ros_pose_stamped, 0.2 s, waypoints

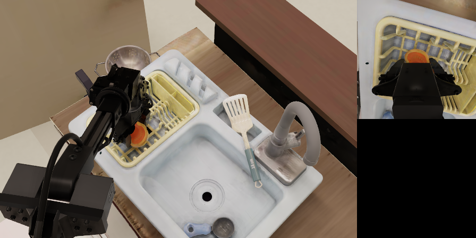R 239 200 67, -7 0 -100, 96 27 -7, 45. Camera 76 -118 746, 31 36 -88, 76 -65 0
pose: {position: {x: 0.2389, y: 0.2004, z: 0.0671}, orientation: {x: -0.604, y: -0.796, z: 0.022, w: 0.027}}
gripper: {position: 0.0450}

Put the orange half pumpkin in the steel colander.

pose: {position: {x: 0.2398, y: 0.2012, z: 0.0714}, orientation: {x: -0.606, y: -0.795, z: 0.020, w: 0.027}}
gripper: {position: 0.0000}
